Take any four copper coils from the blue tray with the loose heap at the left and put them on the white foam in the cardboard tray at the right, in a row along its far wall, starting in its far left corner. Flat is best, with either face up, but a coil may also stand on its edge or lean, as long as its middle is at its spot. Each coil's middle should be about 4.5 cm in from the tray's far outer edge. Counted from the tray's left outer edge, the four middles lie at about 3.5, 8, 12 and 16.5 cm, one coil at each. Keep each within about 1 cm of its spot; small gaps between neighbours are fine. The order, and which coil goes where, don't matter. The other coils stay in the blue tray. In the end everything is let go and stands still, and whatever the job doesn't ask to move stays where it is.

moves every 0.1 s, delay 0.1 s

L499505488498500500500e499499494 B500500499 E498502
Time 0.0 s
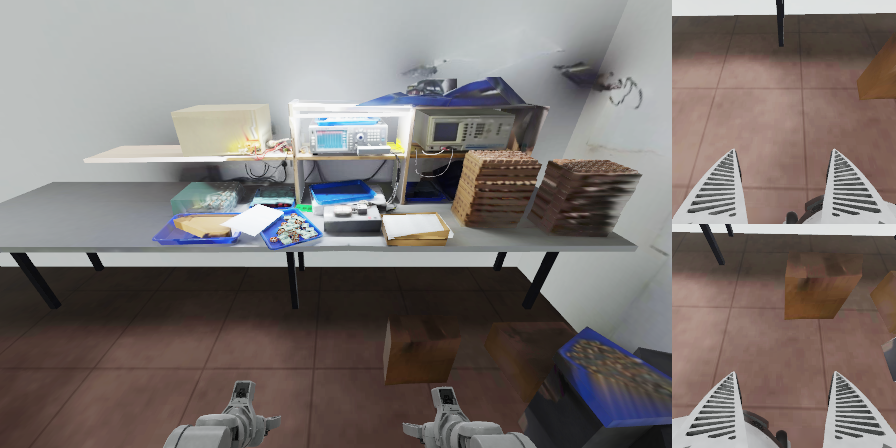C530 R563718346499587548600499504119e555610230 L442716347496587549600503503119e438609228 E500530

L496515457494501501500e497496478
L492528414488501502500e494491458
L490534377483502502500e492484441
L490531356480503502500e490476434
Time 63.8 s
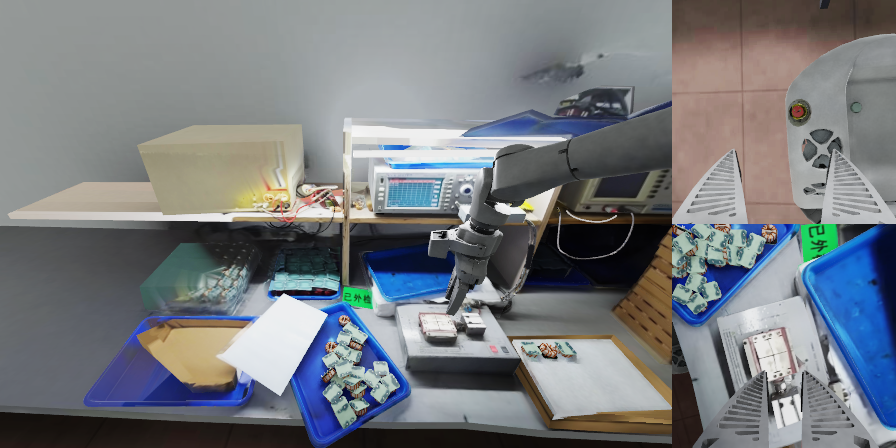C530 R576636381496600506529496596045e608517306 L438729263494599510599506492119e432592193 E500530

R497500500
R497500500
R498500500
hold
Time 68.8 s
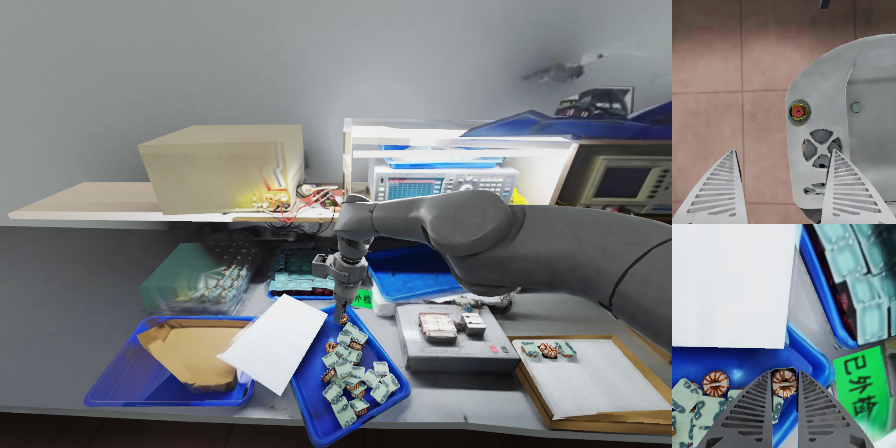C530 R505661394491599511536493593033e549552317 L438729263494599510599506492119e432592193 E500530

R505484503
R501487504
R499488502
R499486500
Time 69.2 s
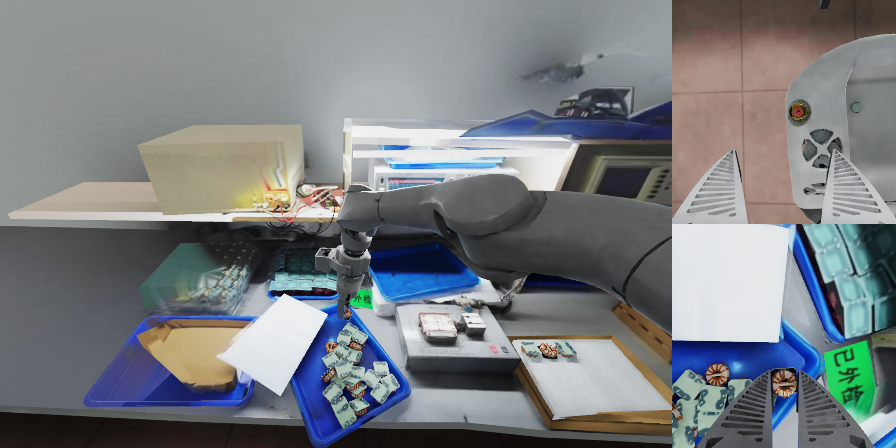C530 R506656394492599511536492593033e552548319 L438729263494599510599506492119e432592193 E500530

R500482501
R500482502
R499482503
R499488502
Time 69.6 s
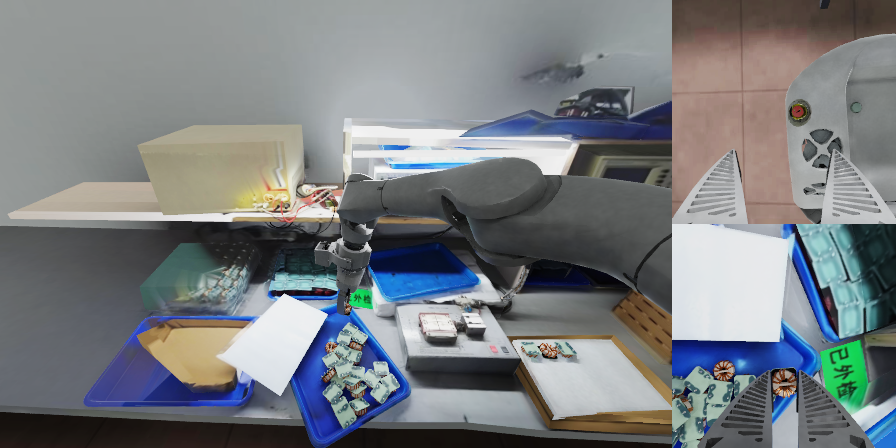C530 R507650395492599512536492593033e554544320 L438729263494599510599506492119e432592193 E500530

R499493501
R499497500
R498498500
R498498499
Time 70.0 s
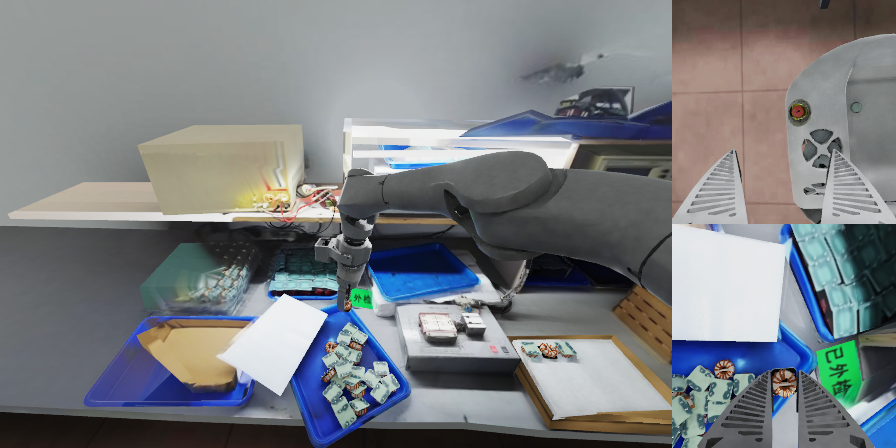C530 R507649395492599512536492593033e554542321 L438729263494599510599506492119e432592193 E500530

R498499499
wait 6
R507498503e503498501
R524492511501498498490e514492503
R549485521504497495490e528482505
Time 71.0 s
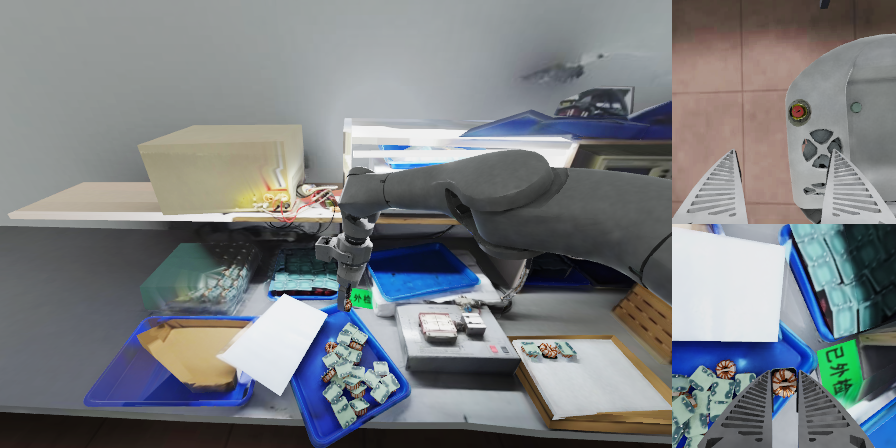C530 R509648396492599511536493593033e558540321 L438729263494599510599506492119e432592193 E500530

R572477527505496493490e543473505
R590470526505496492490e555465501
R598467517504496493490e563460494
R600467503503496495490e570459485
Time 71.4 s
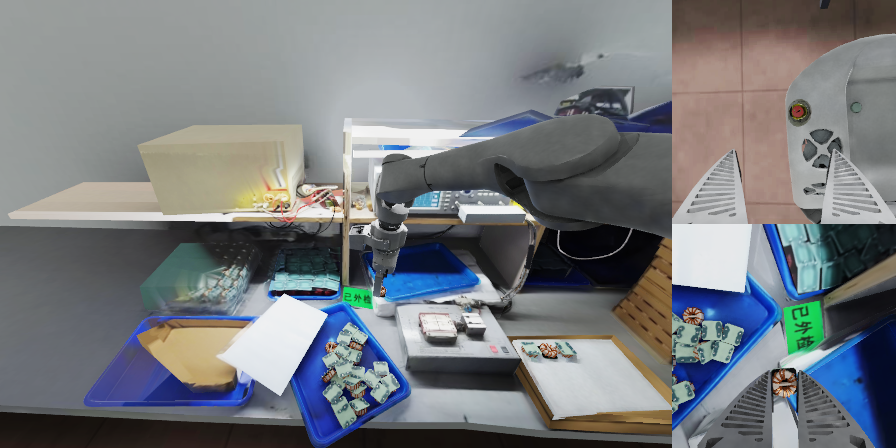C530 R542639403502599516530485594033e576529320 L438729263494599510599506492119e432592193 E500530

R595469488501497497490e571460476
R583474472499497500504e568465467
R564480461498496503490e563472461
R543486455497496506493e556480458
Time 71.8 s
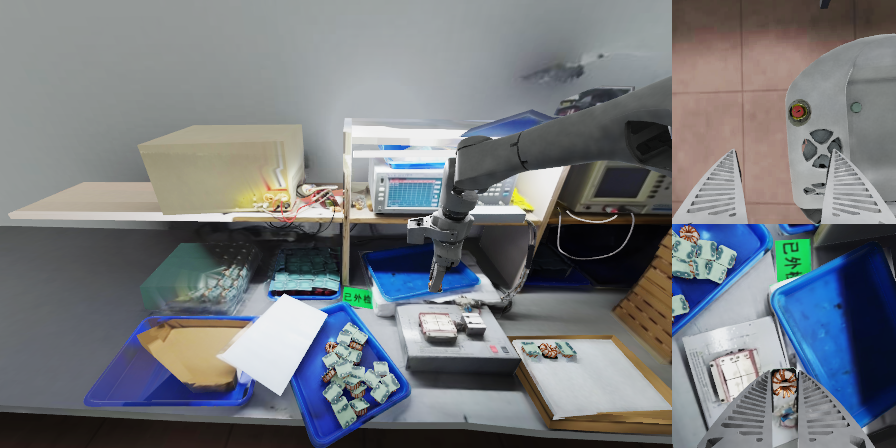C530 R575631392502599514525486596033e601517310 L438729263494599510599506492119e432592193 E500530

R524491454497496508493e546487458
R510494458498495508493e537493462
R500496468499496507490e527497470
R497497481500497505490e516499481
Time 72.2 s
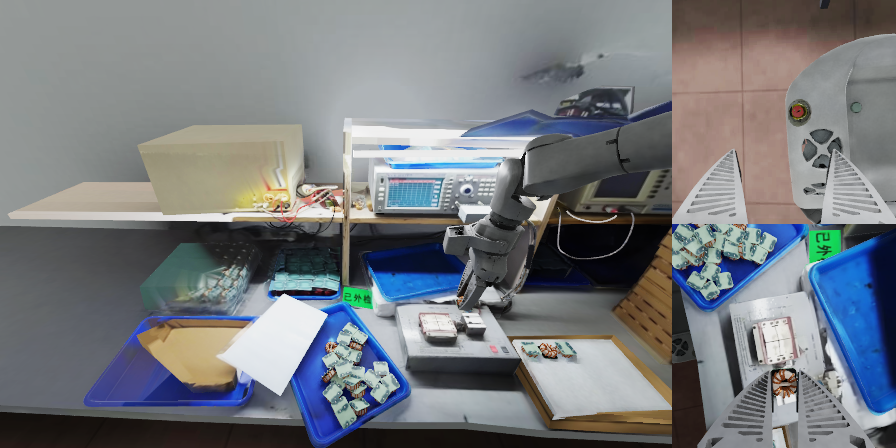C530 R581629374492599509521493598033e616512297 L438729263494599510599506492119e432592193 E500530

R499498493e507499491
R501499499501499500504
R501500501501499499490
R502501501501499499493
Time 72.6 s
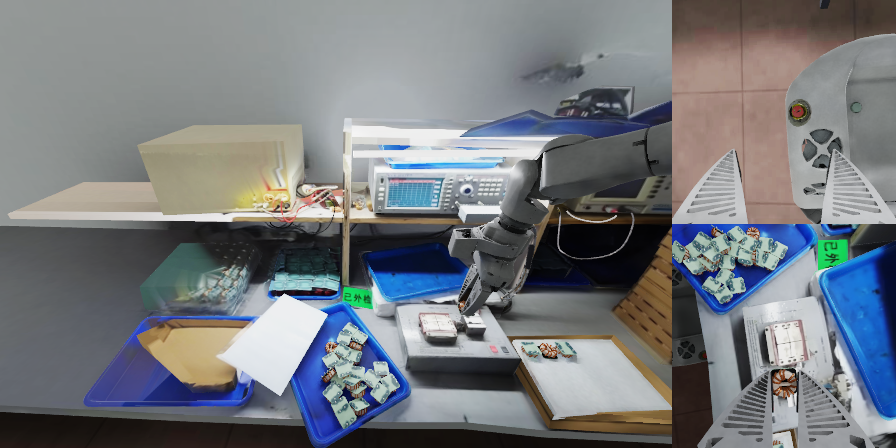C530 R580628372489599509520493598033e619512293 L438729263494599510599506492119e432592193 E500530

R503501501500500499493
R503500501500500499493
hold
hold
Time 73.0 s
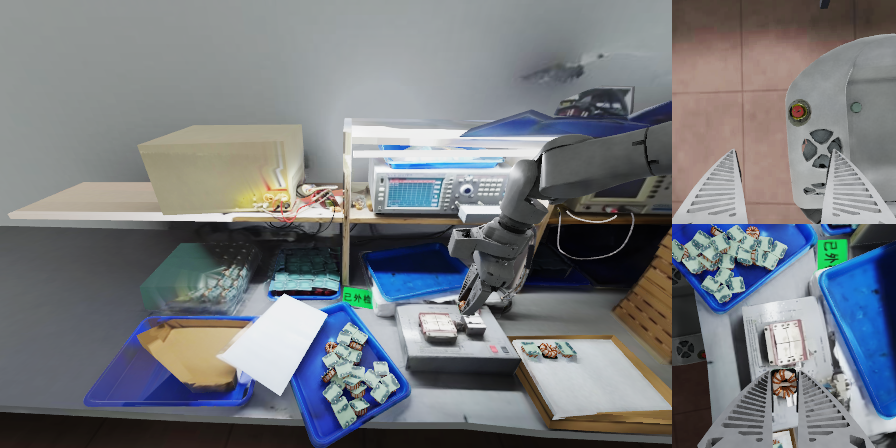C530 R581628373490599509520493598033e619512293 L438729263494599510599506492119e432592193 E500530

hold
R501501502500500501490e501502499
R503503507501500502490e502504499
R507505512501499504490e502508499
R512507517502499505490e503512499
R519509520502500505504e504516499
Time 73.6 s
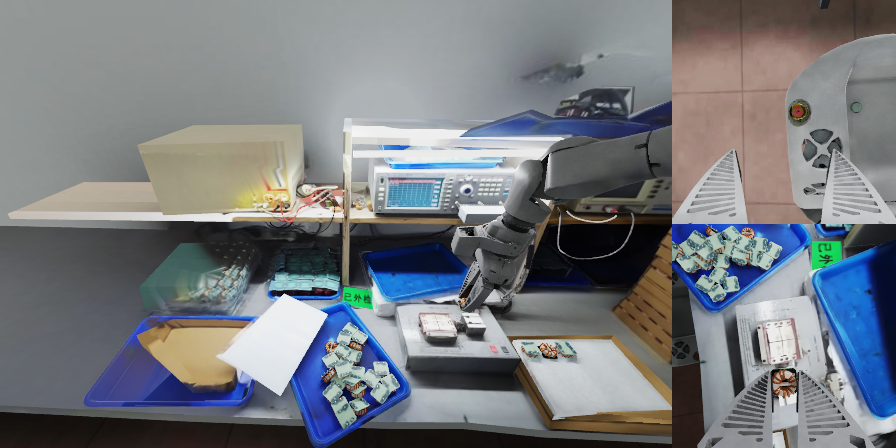C530 R584629378486598512519491598033e620515293 L438729263494599510599506492119e432592193 E500530

R527512519502499506490e504519499
R535513518503498505493e505521497
R545515513503498504493e505522496
R552516505502497503493e505524495
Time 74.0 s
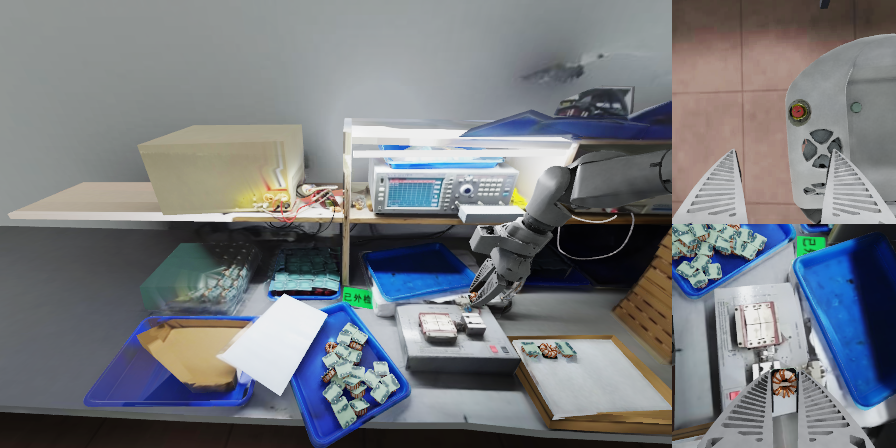C530 R598633386479597516518488598033e622522292 L438729263494599510599506492119e432592193 E500530

R560516497501496501490e505524494
R564517487500496499490e505524493
R566517479499496497490e505522492
R566516471498496497504e505521491
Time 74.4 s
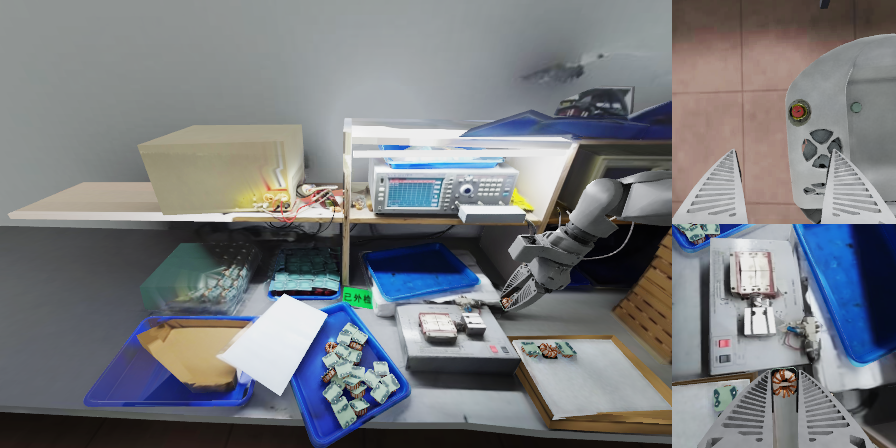C530 R627639381480597515511487599033e624532289 L438729263494599510599506492119e432592193 E500530

R563513465498495496490e505519491
R558511461497495495493e505516490
R551509461496496496493e504514491
R541506466497496496493e502512493
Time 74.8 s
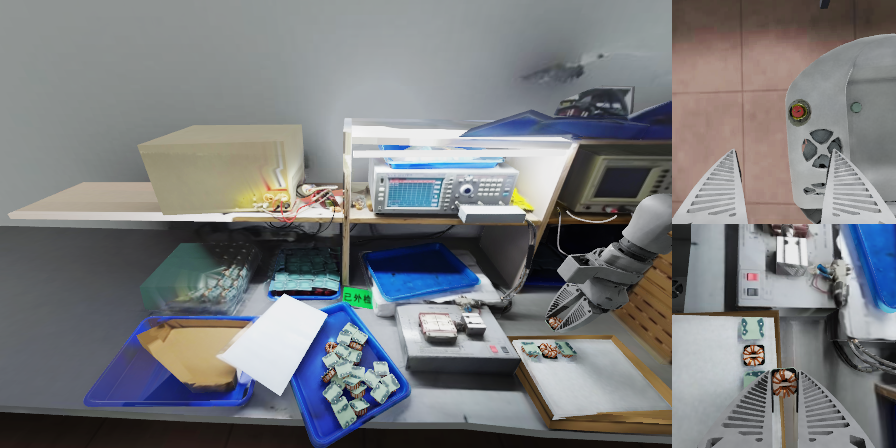C530 R648643368485598510505490599033e625537287 L438729263494599510599506492119e432592193 E500530

R529504473497497497490e503508494
R516502482e502505496
R505501494e501503498
R498500500500499500504
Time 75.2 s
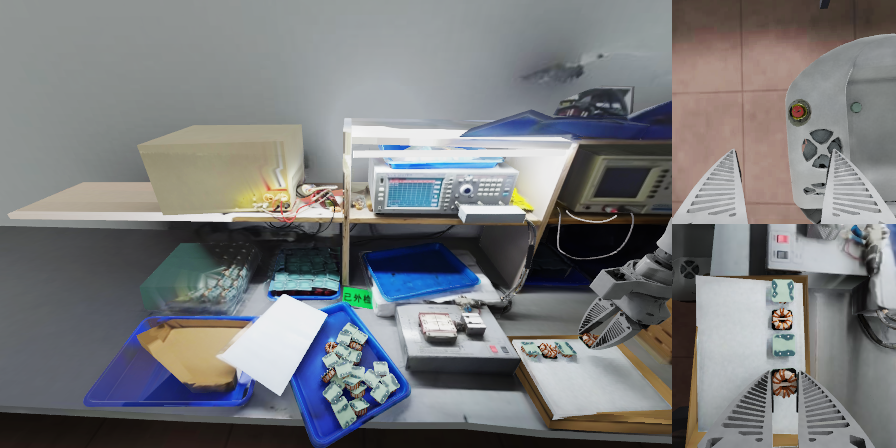C530 R656644360489599507502493600033e626540285 L438729263494599510599506492119e432592193 E500530

R497500501
R498499502501500501490
hold
hold
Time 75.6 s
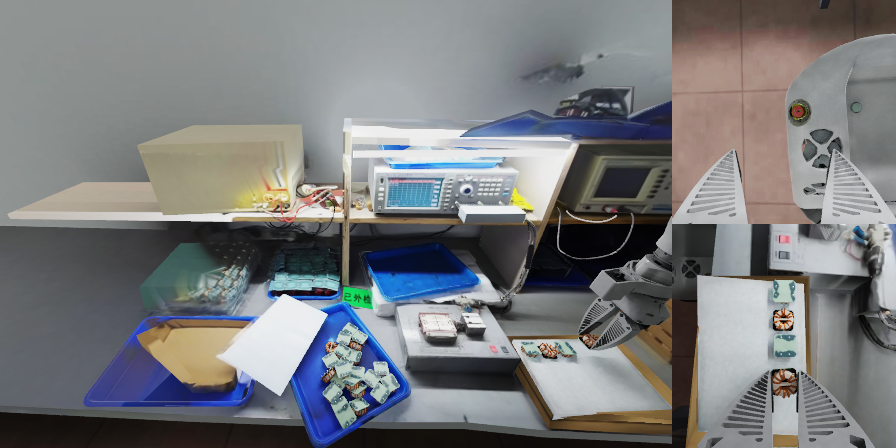C530 R656644360489599507502493600033e626540285 L438729263494599510599506492119e432592193 E500530

R497500501500500500504
R498500501
R501499501500500500490
hold
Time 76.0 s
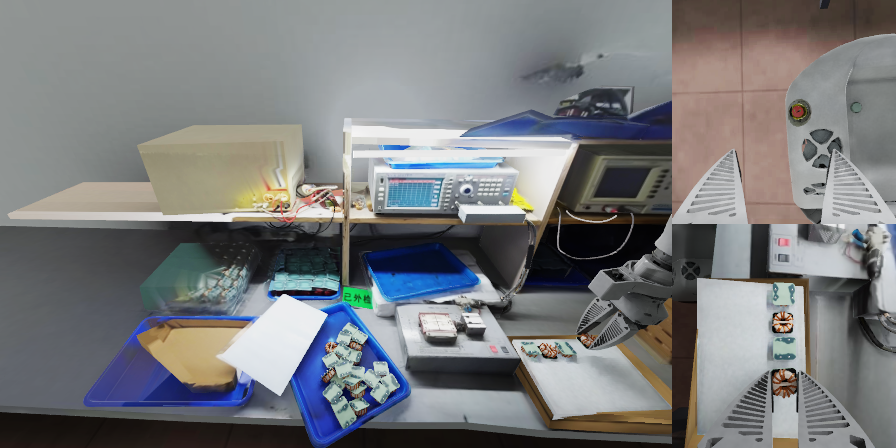C530 R656644361489599507502493600033e626539285 L438729263494599510599506492119e432592193 E500530

R498501499
R498500500500500500504
hold
R502499500500500500490
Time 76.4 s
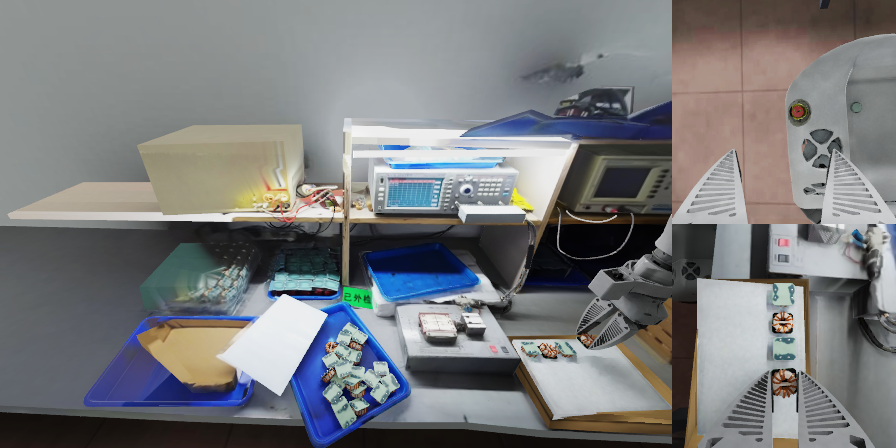C530 R655644361488599507502493600033e626540285 L438729263494599510599506492119e432592193 E500530

R502500500
hold
R498501500500500500504
hold
